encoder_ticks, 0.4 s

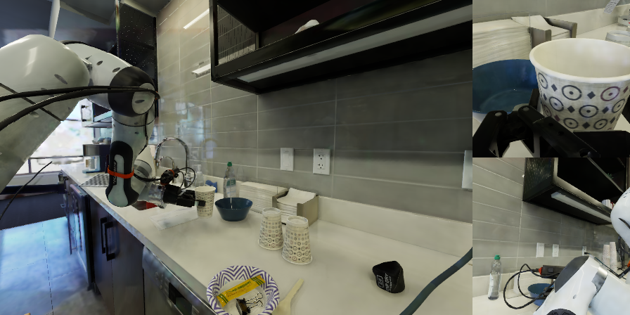R joints -7 35 49 -123 -105 80 -35, 590 146 109, 68 -72 -18, -73 -69 1, 75. Camera 118 -462 346, 73 68 -8, 68 -73 0
1970,2444,2602,645,858,2960,1652,75

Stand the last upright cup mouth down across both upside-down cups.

1972,2445,2602,645,854,2959,1652,75
